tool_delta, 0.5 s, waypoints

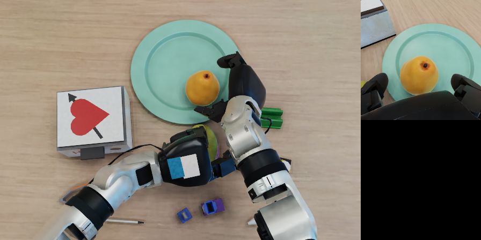R 44 664 260, -67 69 29, 41 1 91, 95, tips -15 23 133, -17 134 128, -46 39 61. L 31 681 123, 27 85 46, 96 -22 -17, 87, tips 10 35 125, 11 138 131, 44 45 57. Camera 728, -2 96 27, 100 2 0

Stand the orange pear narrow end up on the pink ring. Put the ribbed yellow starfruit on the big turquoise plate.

R493497513501501502449t504519502i504483502 L496496512502500501451t496518501i496480501
